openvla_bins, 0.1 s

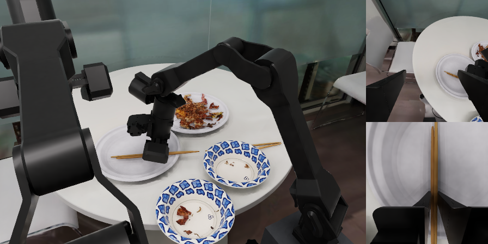R -80 91 787, -22 79 58, 2 -59 81, 7. L -242 -44 545, -33 17 93, 90 -24 36, 86. Camera 558, 0 -81 -59

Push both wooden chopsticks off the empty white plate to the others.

128 125 126 128 128 128 9 128 128 128 128 128 128 255
